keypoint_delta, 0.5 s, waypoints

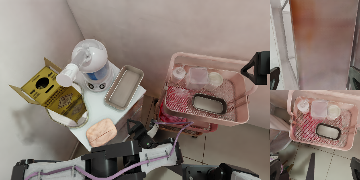R 317 303 182, -1 90 44, 100 1 -1, 90. L -22 661 104, -55 46 70, 34 89 -32, 90. Camera 812, -2 92 40, 100 2 0

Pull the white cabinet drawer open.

L472523535488500492490499491
